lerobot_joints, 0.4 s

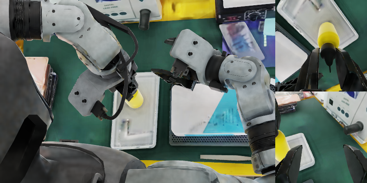R joints -17 -39 12 -5 24 4 55, 258 -70 79, 33 89 -31, 94 -35 -1, 56. L joints -118 28 -105 -1 9 -44 -56, 195 -10 88, -2 1 -100, 65 76 -1, 20. Camera 1 -196 698, 28 25 -93, 10 -97 -23
{"right_j1.pos": -16.6, "right_j2.pos": -38.7, "right_j3.pos": 12.1, "right_j4.pos": -5.0, "right_j5.pos": 23.9, "right_j6.pos": 4.1, "right_j7.pos": 55.4, "right_grip.pos": 68, "left_j1.pos": -118.2, "left_j2.pos": 28.0, "left_j3.pos": -105.1, "left_j4.pos": -1.3, "left_j5.pos": 9.1, "left_j6.pos": -44.4, "left_j7.pos": -55.5, "left_grip.pos": 25}

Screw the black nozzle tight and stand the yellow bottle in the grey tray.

{"right_j1.pos": -16.5, "right_j2.pos": -38.8, "right_j3.pos": 11.7, "right_j4.pos": -5.0, "right_j5.pos": 23.9, "right_j6.pos": 4.3, "right_j7.pos": 55.0, "right_grip.pos": 68, "left_j1.pos": -118.2, "left_j2.pos": 27.5, "left_j3.pos": -104.8, "left_j4.pos": -1.2, "left_j5.pos": 9.7, "left_j6.pos": -42.9, "left_j7.pos": -55.5, "left_grip.pos": 52}
